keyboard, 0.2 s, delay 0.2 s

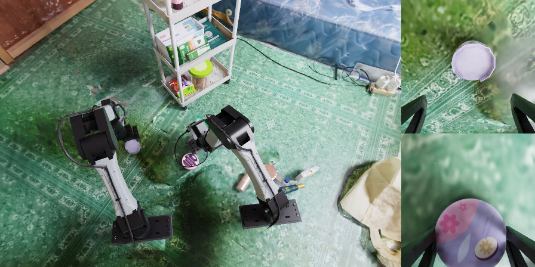R -45 1049 514, -33 84 43, 80 1 60, 76. L -364 957 470, 2 100 -1, 94 -2 35, 97. Camera 1070, -2 88 47, 100 2 0

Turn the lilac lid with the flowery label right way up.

R> a1 f2 w1 i1 x41 L> f2 w3
